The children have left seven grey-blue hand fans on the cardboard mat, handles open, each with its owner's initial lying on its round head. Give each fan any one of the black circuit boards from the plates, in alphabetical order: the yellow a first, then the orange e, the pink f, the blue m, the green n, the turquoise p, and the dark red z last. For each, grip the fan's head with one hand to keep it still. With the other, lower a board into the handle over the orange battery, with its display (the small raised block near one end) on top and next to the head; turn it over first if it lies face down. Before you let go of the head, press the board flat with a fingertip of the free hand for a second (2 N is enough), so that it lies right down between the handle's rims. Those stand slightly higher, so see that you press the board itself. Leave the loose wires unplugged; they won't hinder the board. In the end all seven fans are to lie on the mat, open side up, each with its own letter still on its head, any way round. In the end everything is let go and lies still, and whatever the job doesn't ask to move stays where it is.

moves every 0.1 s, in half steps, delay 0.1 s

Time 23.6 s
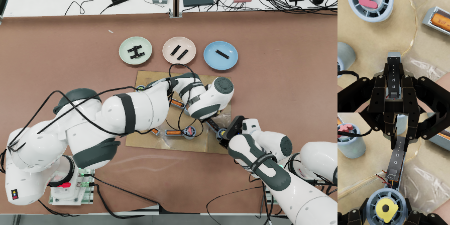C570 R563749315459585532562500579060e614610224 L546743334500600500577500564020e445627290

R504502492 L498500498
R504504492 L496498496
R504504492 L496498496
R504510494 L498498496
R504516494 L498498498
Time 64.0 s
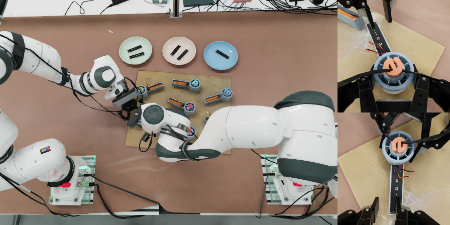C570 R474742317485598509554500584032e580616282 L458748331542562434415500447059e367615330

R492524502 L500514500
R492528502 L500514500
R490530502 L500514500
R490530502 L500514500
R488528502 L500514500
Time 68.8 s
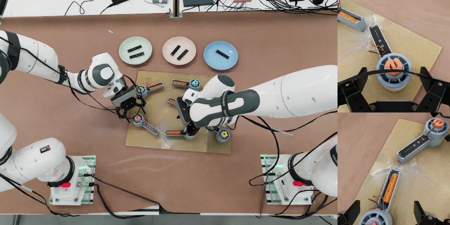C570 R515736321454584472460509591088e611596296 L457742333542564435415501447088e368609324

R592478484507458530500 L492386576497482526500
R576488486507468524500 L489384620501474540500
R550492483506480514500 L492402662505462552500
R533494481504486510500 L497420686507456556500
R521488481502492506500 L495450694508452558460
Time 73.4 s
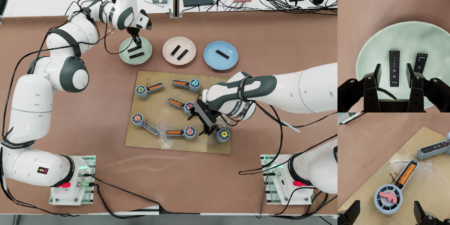C570 R526736319449579466445500583088e618594294 L448748453498600500543500410046e401651346

hold
hold
hold
L502502502
L504502502
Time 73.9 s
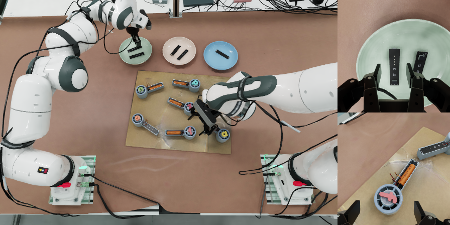C570 R526736319449579466445500583088e618594294 L447748453498600499543500410046e401651346

L504502502
hold
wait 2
R498506498 L502510502
R494514496 L504520502500500498500
R486538490 L504538502
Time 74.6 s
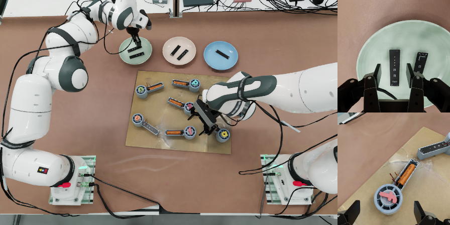C570 R526736319449579466445500583088e617594295 L448748453499600500543500410046e401651346

R476562481 L504556502
R469572477500498500500 L502554504
R463574475 L502546506
R466556481 L500530508
R470536487 L500516510
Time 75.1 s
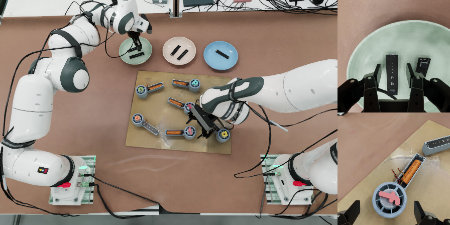C570 R524747316450579465443500582088e612598300 L448755452499600499542500409046e401653347

R478516493 L500508512
R482502496 L500506512
R486496496 L500506512
R488496494 L502506510
R490496494 L504504510502498498460
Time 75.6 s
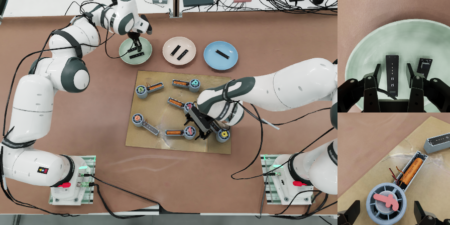C570 R522749316450579465443500582088e608600303 L448756452499600500543500410046e401654347

R492496492 L504504508502500498460
R492498494 L504504506502500498460
R494498496 L502506502500500498471
L502506500500500500480
L502506498500500500480
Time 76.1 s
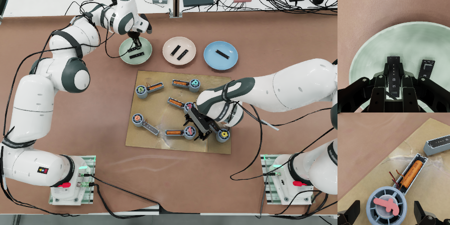C570 R521749315449579465444500583088e608600303 L448755453500600500543501410020e401654347

L502506498500500500480
L502506498
L502506498
L502506498
L502506498
L502506498
L502506498
L502498498
L502490498
R502500500500500500460 L504460490500496500490
R502500500500500500460 L506430482500490500490
R502500500500500500460 L519398444500470500490
R502500500500500500460 L529372403498448500490
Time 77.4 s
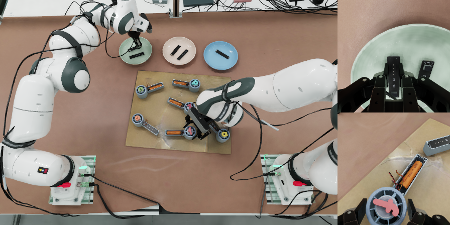C570 R521748315449579466444500583060e608600303 L451750453501600502550501413020e402647344

R502502500500500500460 L536374345496426502490
R502502500500500500460 L533384301494410504490
R502508500500500500460 L526414273494400506490
R502514500 L514440262494396506490
R502516500 L508460260496394506490
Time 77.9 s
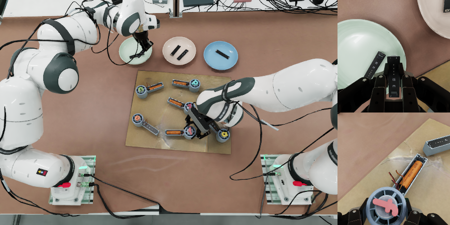C570 R521748315449579466444500583060e608600303 L466736426502600501589499454020e405625332

R502516500 L504472264496392506490
R502516500 L506476268496392504490
R502516500 L508476272498392504490
R502516500 L510474276500392504490
R502516500 L510474280500392504490
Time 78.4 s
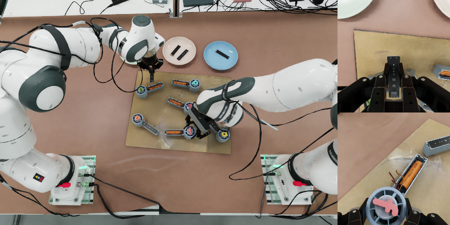C570 R521749315448579466444499583060e608600303 L477736388500600500598500522019e408608314

R502516500 L510474282500392502490
R502516500 L510474286500392502490
R502516500 L508476290500392502490
R502516500 L508476292500392502490
R502516500 L507478298500394502490
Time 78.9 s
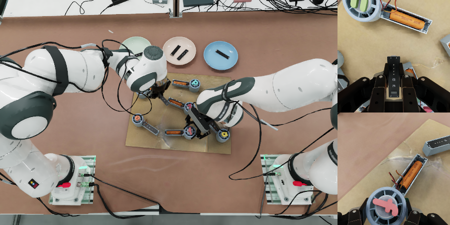C570 R521749315448579466444499583060e608600303 L489736352500600500562501579019e410600298

R502516500 L507478302500396500490
R502516500 L503484322500406500490
R502516500 L496488342500416500490
R502516500 L487506380500434502490
R502516500 L484522410500448502490
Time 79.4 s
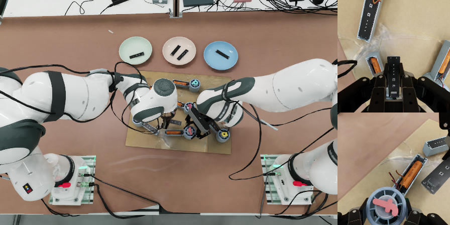C570 R521749315448579466444499583060e608600303 L497736324500600499516501599019e411597290

R502516500 L477532443500466502490
R502516500 L475540465500478502490
R502516500 L472534481502488504490
R502516500 L470526489502492504490e506500486
R502516500 L470512491502496504490e498494482
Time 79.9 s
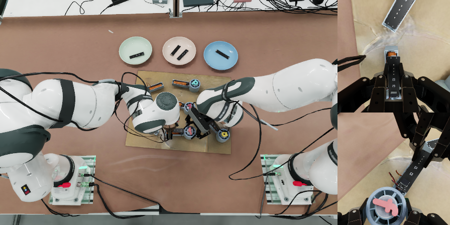C570 R521749315448579466444499583060e608600303 L498743318501600499502501600019e414598289

R502516500 L472500491
R502516500 L474492487
R502516500 L474490487
R502516500 L474490489
R502516500 L474490489
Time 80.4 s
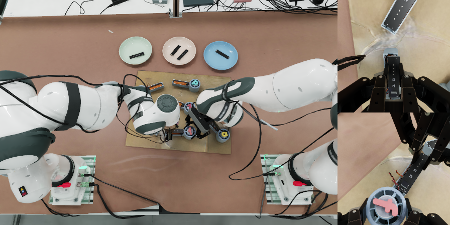C570 R521749315448579466444499583060e608600303 L498744318500600499501501600019e415598288

R502516500 L474490489
R502516500 L478488491
R502516500 L484488494
R502516500 L490490498
R502516500 L496496498
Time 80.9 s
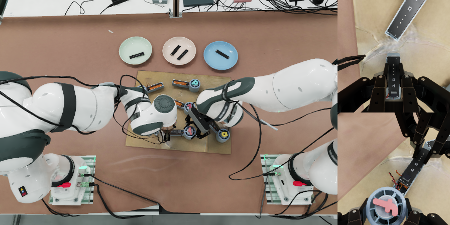C570 R521749315448579466444499583060e608600303 L495742317500600499501501600020e414597287

R502516500
R502516500 L502504500
R502516500 L502504500
R502516500 L502504502
R502516500 L504504502
R502516500 L504504502
R502516500 L504504502
R502516500 L506504502
R502516500 L506504502
R502516500 L508504502
R502516500 L512506502
R502516500 L522508503
R502516500 L530512503
R502516500 L530514503
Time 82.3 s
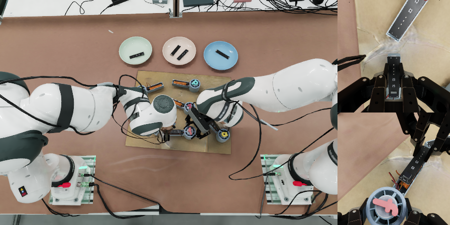C570 R521749315448579466444499583060e608600303 L496743317500600499500501600020e414597286

R502516500 L528516503e532516493
R502516500 L520516505e528512489
R502516500 L514512502
R502516500 L510508500
R502516500 L508504502
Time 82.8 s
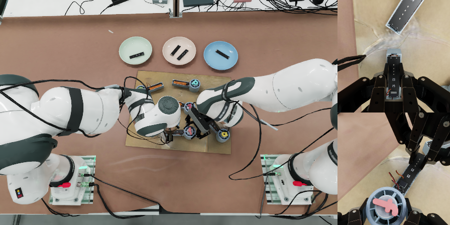C570 R521749315448579466444499583060e608600303 L499745316499600499499501600020e417599286

R502516500 L506502506
R502516500 L506502506
R502516500 L504502504
R502516500 L504502502
R502516500 L504502502
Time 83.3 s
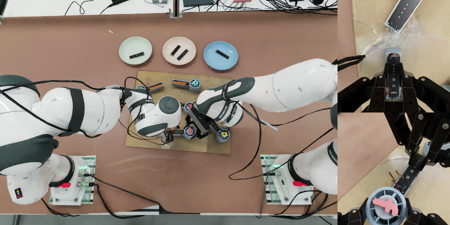C570 R521749315448579466444499583060e608601303 L499745317499600499500501600020e418599285

R502516500
R502516500
R502516500
R502516500
R502516500
R502516500
R502516500
R502516500
R502516500 L502498500500500500514
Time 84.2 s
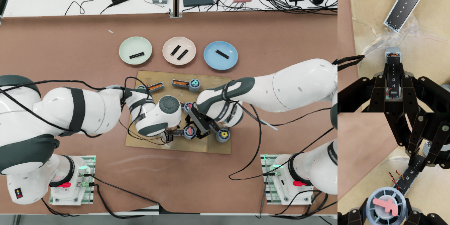C570 R521749315448579466444499583060e608601303 L499745317499600499501501600020e418600286

R502516500 L502498500500500500511
R502516500 L502492500500500500511
R502516500 L500486500500500500506
R502516500 L496488496
R502516500 L492490492e497494480
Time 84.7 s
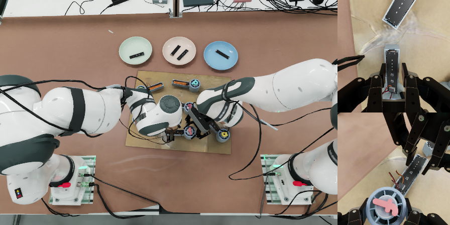C570 R521749315448579466444499583060e608601303 L501744318500600499500501600031e419600285

R502516500 L489492478e495492472
R502516500 L489494462
R502516500 L487494462
R502516500 L483496470
R502516500 L478502483
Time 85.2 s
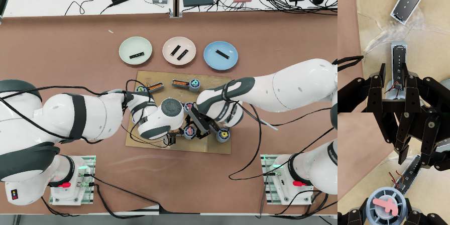C570 R521749315448579466444499583060e608601303 L502744313500600499502501600031e419600282

R502516500 L474506491
R502516500 L474510493
R502516500 L476514493e502498482
R502516500 L478516493e505500480
R502516500 L478520493
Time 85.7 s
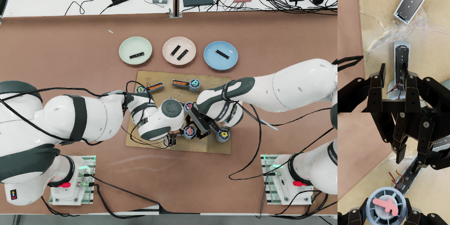C570 R521749315448579466444499583060e608601303 L502744313500600499501501600031e420600281

R502516500 L478524493
R502516500 L476526495
R502516500 L476524499
R502516500 L476524499
R502516500 L476524499e508504486
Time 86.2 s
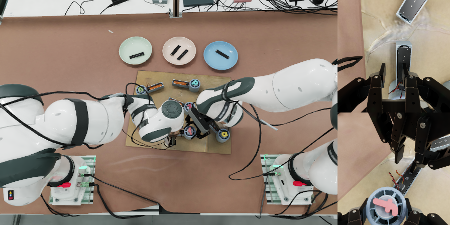C570 R521749315448579466444499583060e608601303 L502745312500600499501501600031e421600279

R502516500 L476524499e508504486
R504516500 L478524499
R504516500 L478524499
R504516500 L478524499
R504516500 L478524499
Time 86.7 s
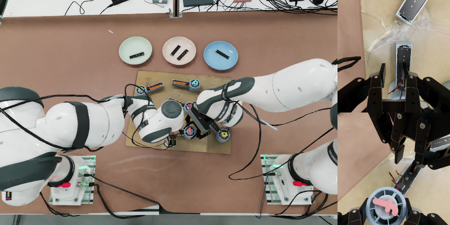C570 R521749315448578466444499583060e608601303 L502745312500600499501501600031e421600278

R504516500 L478524499
R504516500 L478522499
R504516500 L478522499
R504516500 L478522499
R504516500 L478522499
R504516500 L478522499
R504516500 L478522499
R504516500 L478522499
R504516500 L478522499
R504516500 L478522499
R504516500 L478522499
R504516500 L478522499
R504516500 L478522499
R504516500 L478522499
R504516500 L478522499
R504516500 L478514499
R504516500 L478504499
R504516500 L478492499
R504516500 L478480499
R504516500 L478480501
R504516500 L478480501
R504516500 L478480511502500502507e482488490
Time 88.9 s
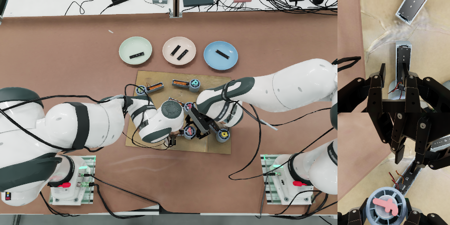C570 R521749315448578466444499583060e608601303 L502745313500600499501501600031e421600277

R504516500 L477480519500500502507e484490492
R504516500 L477482523500500502507
R504516500 L481486522
R504516500 L486488512
R504516500 L488490502
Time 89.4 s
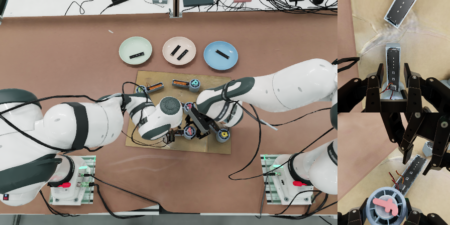C570 R521749315448578466444499583060e608601303 L500744318500600501501499600038e421600277

R504516500 L490492496
R504516500 L492494494
R504516500 L492500494
R504516500 L492504494
R504516500 L492506494
R504516500 L492506494e504502488
